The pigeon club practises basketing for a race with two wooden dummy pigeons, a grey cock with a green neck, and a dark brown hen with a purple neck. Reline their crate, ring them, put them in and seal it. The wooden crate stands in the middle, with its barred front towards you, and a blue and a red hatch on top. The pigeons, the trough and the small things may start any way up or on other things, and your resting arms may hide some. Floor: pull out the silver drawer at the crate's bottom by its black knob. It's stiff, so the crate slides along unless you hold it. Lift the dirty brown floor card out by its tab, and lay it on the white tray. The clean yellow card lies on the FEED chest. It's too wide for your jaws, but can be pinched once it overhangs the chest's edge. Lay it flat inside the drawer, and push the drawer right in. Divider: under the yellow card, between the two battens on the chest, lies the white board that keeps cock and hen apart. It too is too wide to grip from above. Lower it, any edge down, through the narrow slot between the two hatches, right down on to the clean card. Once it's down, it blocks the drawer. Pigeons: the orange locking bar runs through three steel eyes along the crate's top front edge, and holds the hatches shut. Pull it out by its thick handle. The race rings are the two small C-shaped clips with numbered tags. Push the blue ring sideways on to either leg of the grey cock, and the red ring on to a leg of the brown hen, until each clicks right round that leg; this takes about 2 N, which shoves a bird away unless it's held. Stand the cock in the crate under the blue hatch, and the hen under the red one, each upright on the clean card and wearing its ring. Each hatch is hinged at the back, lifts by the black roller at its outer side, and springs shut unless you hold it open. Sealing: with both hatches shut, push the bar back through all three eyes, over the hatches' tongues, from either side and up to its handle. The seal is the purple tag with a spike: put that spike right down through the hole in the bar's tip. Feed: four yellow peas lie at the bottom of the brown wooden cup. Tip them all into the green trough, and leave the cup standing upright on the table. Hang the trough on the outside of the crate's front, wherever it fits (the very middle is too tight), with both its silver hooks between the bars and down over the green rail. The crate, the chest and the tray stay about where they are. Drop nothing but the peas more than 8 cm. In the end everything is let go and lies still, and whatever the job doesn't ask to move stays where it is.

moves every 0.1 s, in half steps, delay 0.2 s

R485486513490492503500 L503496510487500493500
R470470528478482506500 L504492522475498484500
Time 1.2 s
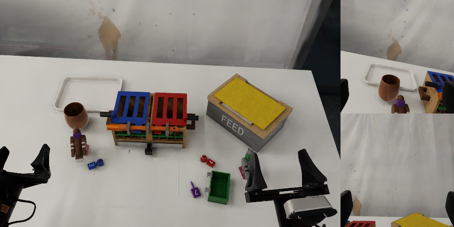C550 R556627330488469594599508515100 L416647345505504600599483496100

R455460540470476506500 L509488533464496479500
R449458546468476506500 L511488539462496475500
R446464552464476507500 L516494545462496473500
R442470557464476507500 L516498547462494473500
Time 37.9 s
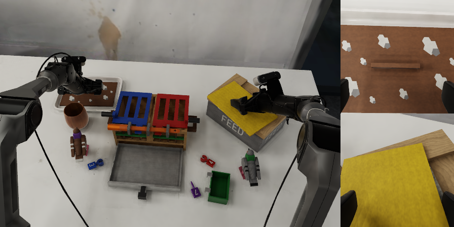C550 R559677411449557564584519550090 L425694437501586551600500498099

R480514471494498500500
R486514479
R493514485
R493514487
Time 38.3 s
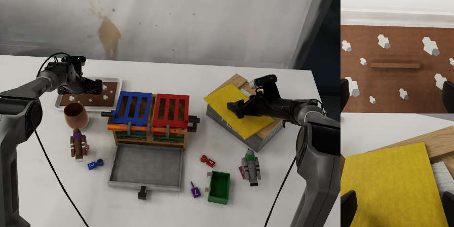C550 R556677408449557564584519550090 L425694437501586551600500498099

R496494494494500502500
R498474502
R501458510
R503444514
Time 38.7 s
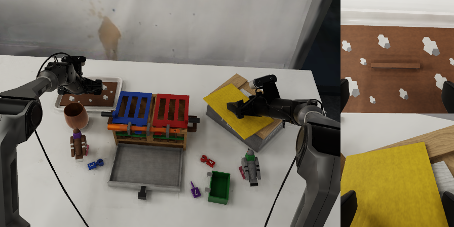C550 R556676408449558563585520549090 L425694437501586551600500498099

R500456506
R496474498
R496490494
R496494494
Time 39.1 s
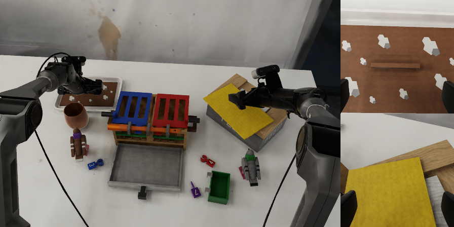C550 R557670411449558563585521549090 L425694437501586551600500498099

R496494494
R496494494
R496494494
R496494496
R498494498
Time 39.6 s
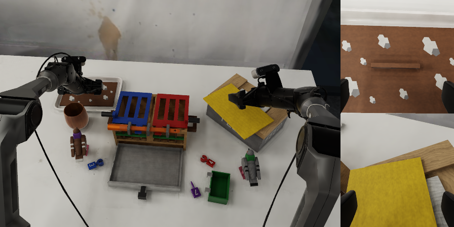C550 R557670411448559562584521550090 L425694437501586551600500498099

R498496498
hold
hold
hold
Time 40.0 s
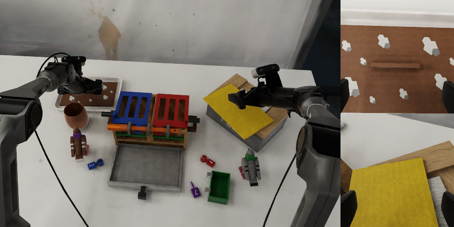C550 R556669410448559562584521550090 L425694437501586551600500498099

hold
R499494492494514504460
R499488484489528511460
R502486480485540515468
R502490480485546517487
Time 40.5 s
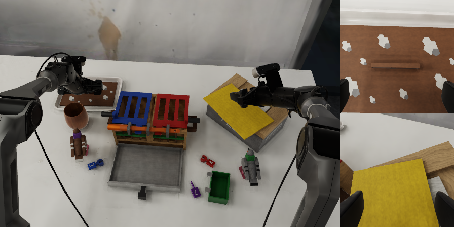C550 R556667409450559564586524545057 L425694437501586551600500498099

R505494482485548519500
R507496481486548521500
R506498479486548521500
R508500479488548521500
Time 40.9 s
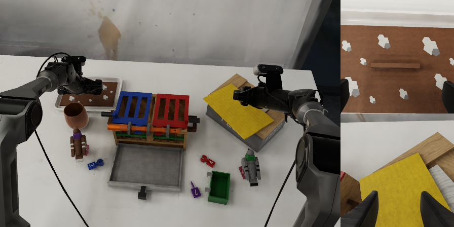C550 R556665406461560570591535522044 L425694437501586551600500498099

R506502479488550523500
R508504479490550523500
R508506477490548523500
R508508477492548525500
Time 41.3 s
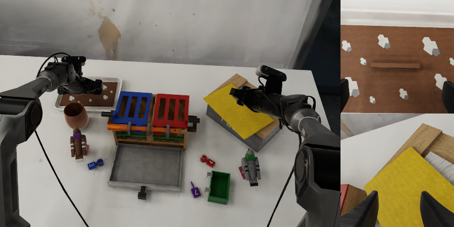C550 R555663402471560575588547496044 L425694437501586551600500498099

R510510477494548525500
R510510475494548525500
R510510475494548525500
R510510473496548524500
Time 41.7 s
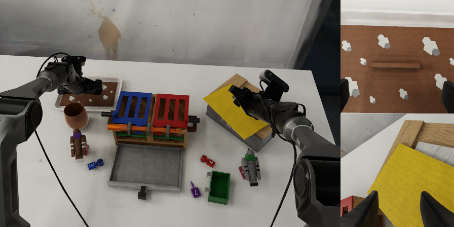C550 R555664398482559578578558474044 L425694437501586551600500498099

R510510473498548524500
R510512473498548524500
R512512473500546524500
R512512473500544522500
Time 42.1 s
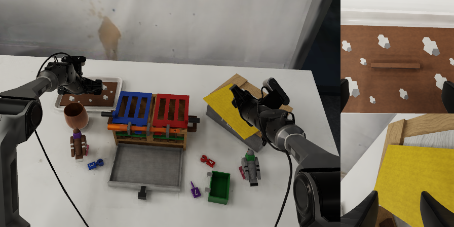C550 R554664394493559581559568456044 L425694437501586551600500498099

R512512471502544522500
R512510471504542520500
R512510471506542520500
R512510473508542519500
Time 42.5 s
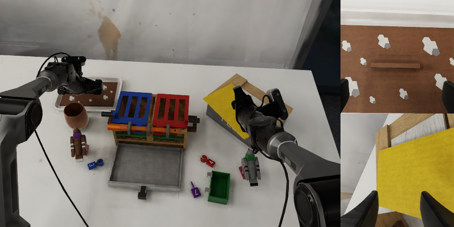C550 R554664390503558582537575445044 L425694437501586551600500498099

R512510473508540519500
R512508471510540519500
R514508471511540517500
R514510469512542519500
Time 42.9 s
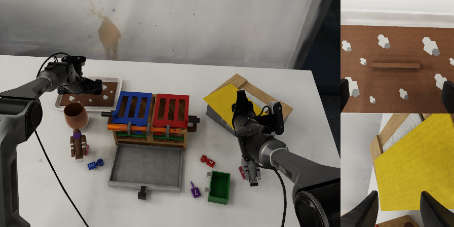C550 R554665386513555583514581444044 L425694437501586551600500498099

R513512467512542519500
R513514467514542519500
R513516467515542517500
R515520465515542515500
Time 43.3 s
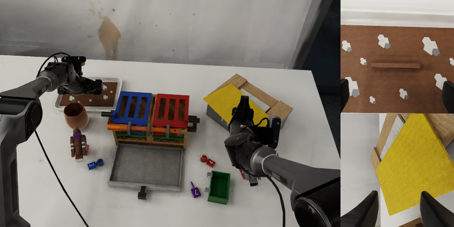C550 R553665382523551583492586449044 L425694437501586551600500498099

R515528463515542513500
R515530465515540509500
R516524473512530505500
R516522477510524499500
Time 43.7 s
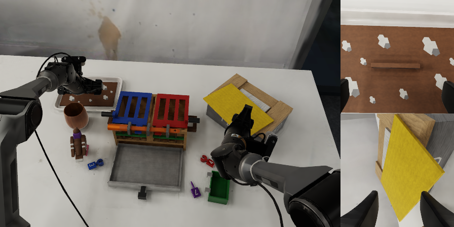C550 R553668377535546581473588462044 L425694437501586551600500498099

R514522479508518495500
R517522481506518494500
R515520481506516494500
R515520481506516494500
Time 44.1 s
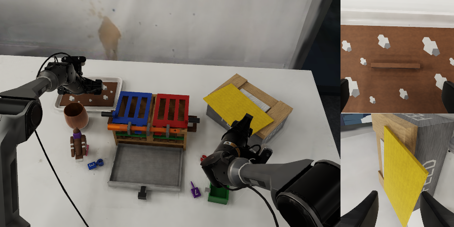C550 R553670374542542580467590470044 L425694437501586551600500498099

R515520481506516494500
R517516483504512494500
R517510487502508494500
R515508491499506492500
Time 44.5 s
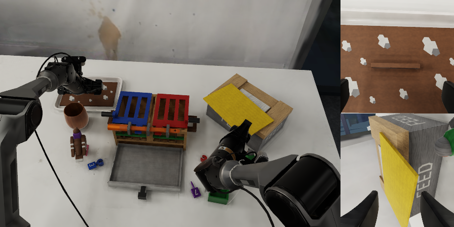C550 R553672372547540579464590476044 L425694437501586551600500498099

R513506493497504492500
R513506493497504492500
R513506493497504492500
R513506493497504492500
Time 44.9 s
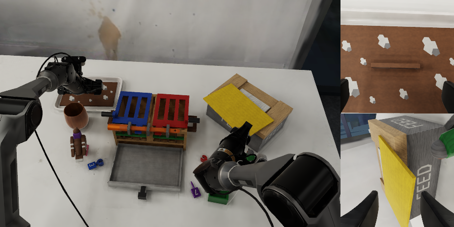C550 R553673372548539579464590477044 L425694437501586551600500498099

R513504493497504492500
R514504495499502492500
R512504495499502490500
R512504495497502492500
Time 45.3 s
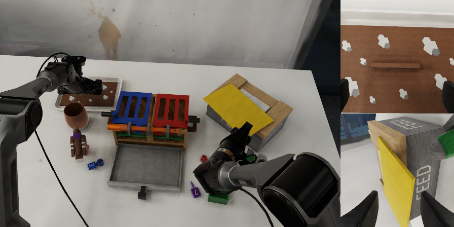C550 R553673372548540578463590477044 L425694437501586551600500498099

R512504495497502490500
R512504495497502490500
R512504495497502490500
R512504495497502490500
R512504495497502490500
R512504495499502492500
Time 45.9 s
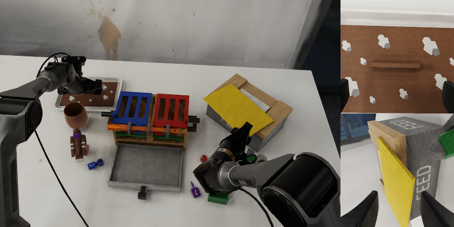C550 R554673372548539578464590477044 L425694437501586551600500498099

R508502495
R504502498
hold
hold
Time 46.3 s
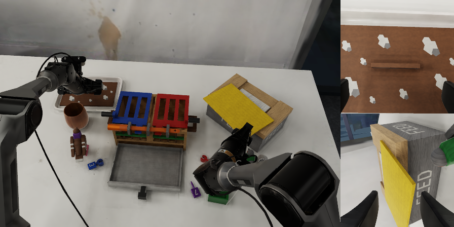C550 R555673371550538578466591477044 L425694437501586551600500498099

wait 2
R507506508 L507476481498500496500
R511512517 L513452465493500492500
R514516525 L518436452491502491500
R516516525 L525436440487502487500
R512514525 L531448429485502485500
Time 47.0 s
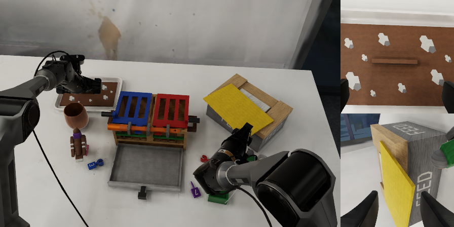C550 R556674373551537578468592477044 L426688433503587550600497498099

R508512525 L532456423483502483500
R508510525 L536466417483504483500
R508508527 L537472415482504481500
R508508527 L539476413482504481500
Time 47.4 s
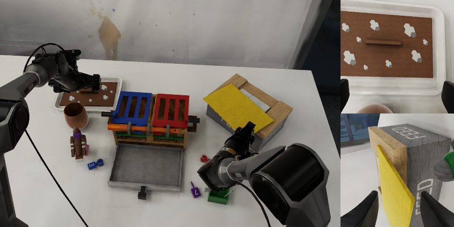C550 R559677376551538577469592476044 L430678423510589544599489499099

R504498524 L539478413480504481500
R502488520 L541480411480504481500
R501480518 L541482411480504479500
R499482514 L529488438487504485500
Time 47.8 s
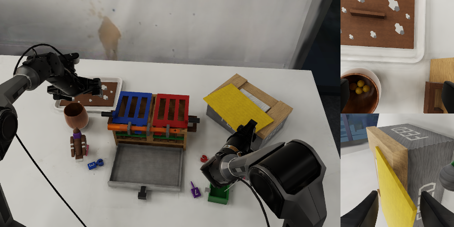C550 R560678378551538577468592476044 L435674409519591537598480499099

R499474512 L529490438487504485500
R499468510 L532488427485504485500
R501464508 L539486415482504481500
R503464508 L543492408480504479500
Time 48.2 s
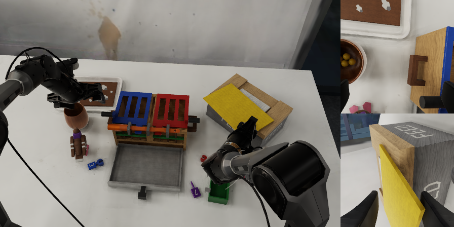C550 R561675379550538578469592476044 L439671399526591531596472500099

R502466506 L543498408480504479500
R502466506 L543504408480504479500
R500474506 L541520413482506481500
R498482506 L538536419484506481500
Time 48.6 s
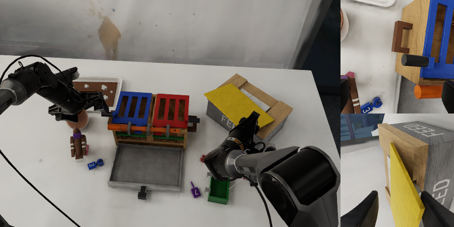C550 R561671380551538578469592476044 L445670385535591523593463503099

R498488506 L536546423484504481500
R498490506502500506460 L526530454491502487500
R498490506502500506460 L517512481497502492500
R498490506502500506471 L510498497
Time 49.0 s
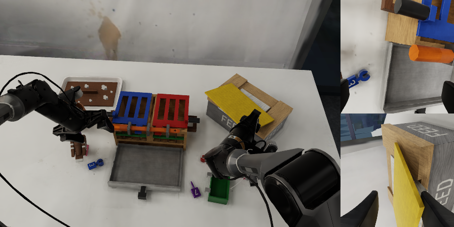C550 R561670380551538577469592475029 L450677372543589514589455505099

R498490506502500506491 L506496500
R496494506500500506495 L506498498
R496496506 L506498498
R496496506 L506498498
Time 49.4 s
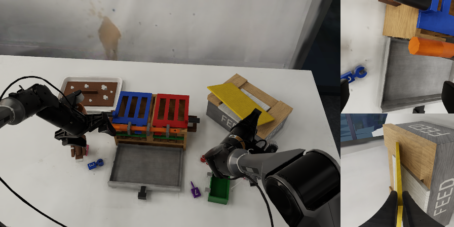C550 R561669380551537578469592476005 L451677372544589515589455505099

R496476502 L506498498
R496454500 L506498498
R498450472500492506496 L506498498
R496452446503486508496 L504498498
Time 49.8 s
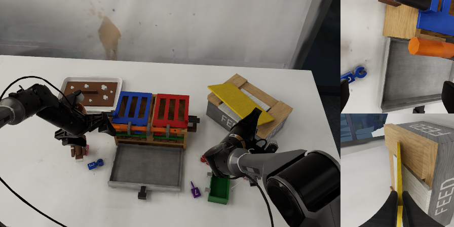C550 R561667379551538577468592476005 L451676372544588515589455505099

R496466444502484506496 L504500498
R489482437503478508496 L502500496
R484488429503474512496
R482492427505472514496
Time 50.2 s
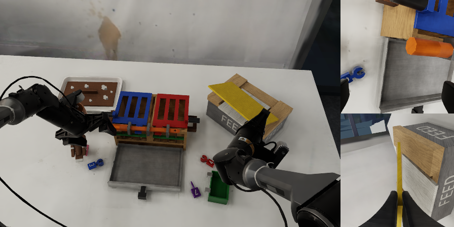C550 R562660371544538581467591475005 L451676372545588515589454504099

R472494428507466515496
R464498429507460517496
R451502436507456517496
R441506444505452518496
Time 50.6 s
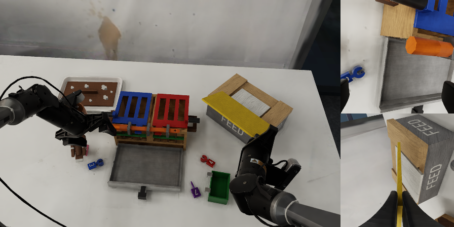C550 R559659358526538589464589473005 L451676372545588515589454504099

R430510453501452514496
R420514458499450512496
R415518463495450508496
R413520463492452507496
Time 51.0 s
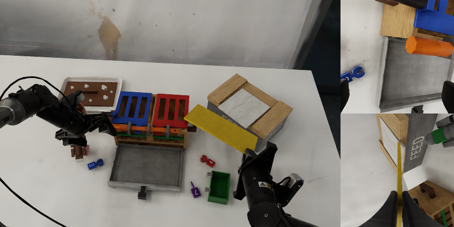C550 R549661349500537593466587465005 L451676372545588515589454504099

R436512475494464504496
R434512475492466501496
R426516474490464499496
R434512477492468499496
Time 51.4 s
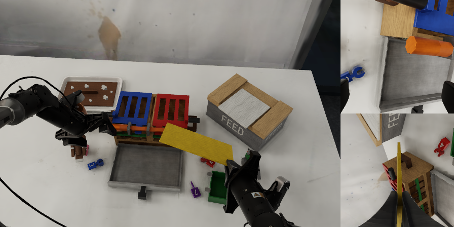C550 R538665344480541589472584454005 L451676372545588515589454504099

R429514488488472497496
R420518498483474491496
R414518503483476491496
R417518521485484491496
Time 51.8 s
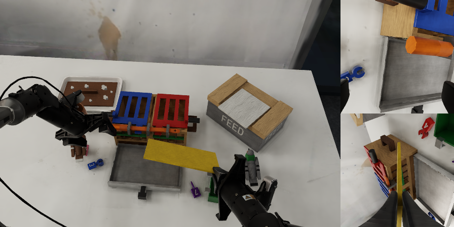C550 R527669342468549581483581444005 L451676372545588515589454504099

R423520536485490491496
R427518544485496493496
R445512534490496497496
R454508534492498499496
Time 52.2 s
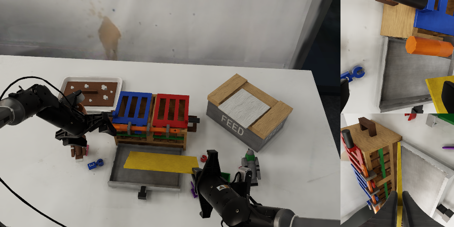C550 R515675346468559574494576436005 L451676372545588515589454504099

R462506533494500500496
R464504533
R468502529496500502496
R472500524
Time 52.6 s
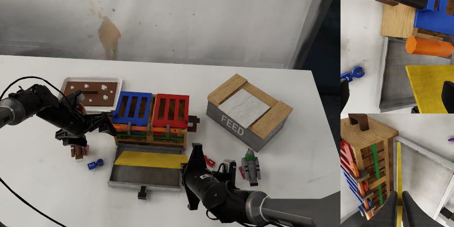C550 R510677351470563571495574433005 L451676372545588515589454504099

R476498522
R479498518496500502496
R479496518
R479496518
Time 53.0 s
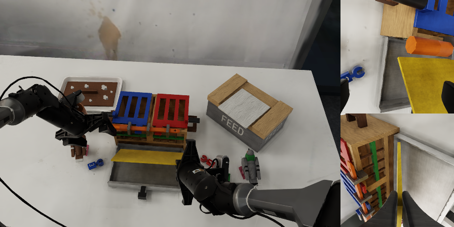C550 R507679354471565571496573432005 L451676372545588515589454504099

R481498518
R483496513
R487492509
R489490507
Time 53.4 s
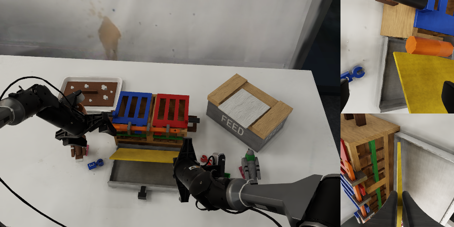C550 R505680356471566570496572431005 L451676372545588515589454504099

R490490505
R490490505
R488490505
R490490505
R490490505
R488490505
R488490505
R488490505
R490490505
R490490505
R490490505
R491492511
R491494517498500504496
R493494519
R495496518
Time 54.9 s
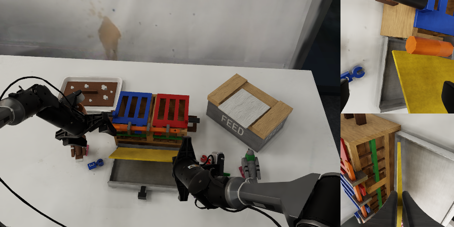C550 R505680357471565570495572431005 L451676372545588515589454504099

R497498518500502500496
R497500516
R497496512
R497494508
